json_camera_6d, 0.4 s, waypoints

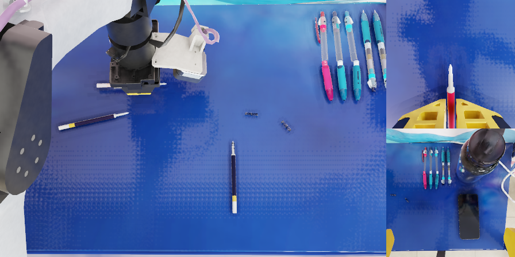R 288 -95 462, 3 -12 99, 100 -1 -3, 93. L -79 -71 779, 1 40 91, 2 91 -40, 4. Camera 714, -3 -37 -93
{"right": {"position": [0.288, -0.095, 0.462], "rotation": [-0.011, -0.993, -0.115, 0.999, -0.007, -0.033], "gripper": 0.093}, "left": {"position": [-0.079, -0.071, 0.779], "rotation": [1.000, -0.024, -0.005, 0.020, 0.914, -0.405], "gripper": 0.004}}

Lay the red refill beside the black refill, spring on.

{"right": {"position": [0.288, -0.095, 0.462], "rotation": [-0.011, -0.993, -0.116, 0.999, -0.007, -0.033], "gripper": 0.093}, "left": {"position": [0.024, -0.040, 0.748], "rotation": [0.995, 0.097, -0.021, -0.098, 0.923, -0.373], "gripper": 0.000}}
